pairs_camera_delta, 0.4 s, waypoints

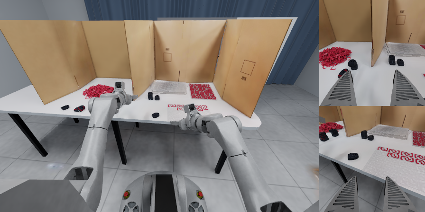R 117 95 809, -27 7 96, 94 -18 28, 80. L -212 -66 864, -2 -16 99, 100 0 2, 118. Base. Camera 576, 0 -84 -55

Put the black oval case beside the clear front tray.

R: position x=+0 y=+0 z=+0 grip=+2 | L: grip=+1 | base forward=+19 left=+5 turn_left=+2.2
